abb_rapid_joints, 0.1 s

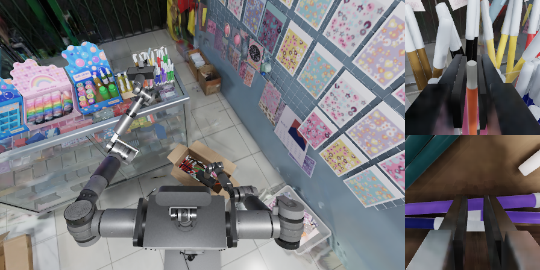R joints 131 -106 -89 -9 -8 56 49, 374 -86 -562, -10 9 -99, -56 -83 -2, 10. L joints -151 -94 125 -61 14 60 -45, 889 297 166, 93 8 -35, 10 -99 3, 6. Camera -100 -39 1101, 48 -2 -88, 1 -100 2
T_ROB_R: MoveAbsJ [131.0,-105.6,-88.7,-9.4,-7.9,56.3,48.9], vmax, fine, tool0;
T_ROB_R: g_MoveTo 10.1;
T_ROB_L: MoveAbsJ [-150.6,-94.3,125.0,-61.3,14.1,60.0,-45.2], vmax, fine, tool0;
T_ROB_L: g_MoveTo 6.2;

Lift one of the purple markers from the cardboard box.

T_ROB_R: MoveAbsJ [131.4,-105.5,-88.8,-8.3,-8.0,56.0,48.8], vmax, fine, tool0;
T_ROB_R: g_MoveTo 8.5;
T_ROB_L: MoveAbsJ [-150.6,-94.4,124.9,-61.4,14.2,60.1,-45.4], vmax, fine, tool0;
T_ROB_L: g_MoveTo 1.2;
